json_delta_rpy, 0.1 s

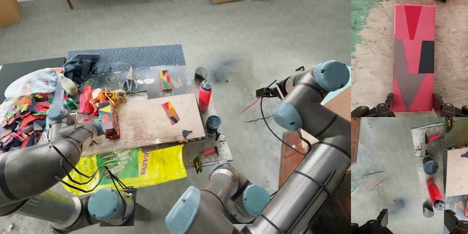R 371 -366 424, 46 0 -89, 1 100 1, 87. L 354 539 38, 0 0 -100, 16 -99 0, 63. Camera -83 24 1046, 50 -1 -86, -2 -100 0

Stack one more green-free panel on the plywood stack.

{"left": {"position": {"x": -0.3, "y": -0.1, "z": 7.4}, "grip": 1.00}}
